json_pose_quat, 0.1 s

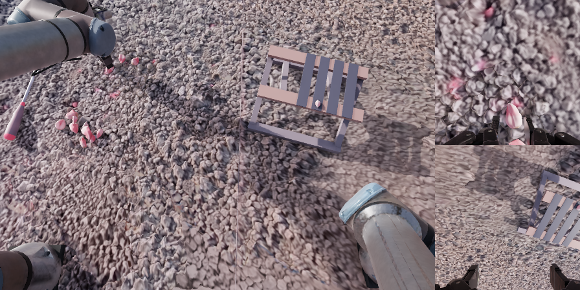R 380 -539 418, 47 2 -88, -2 100 1, 88. L 642 342 45, -1 0 -100, 81 59 -1, 33. Camera 66 -5 764, 34 -2 -94, -3 -100 1
{"right": {"position": [0.380, -0.539, 0.418], "rotation": [0.244, -0.006, 0.970, 0.009], "gripper": 0.088}, "left": {"position": [0.642, 0.342, 0.045], "rotation": [0.004, -0.452, -0.892, 0.002], "gripper": 0.033}}

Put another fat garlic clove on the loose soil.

{"left": {"position": [0.642, 0.342, 0.057], "rotation": [0.000, -0.452, -0.892, 0.001], "gripper": 0.040}}
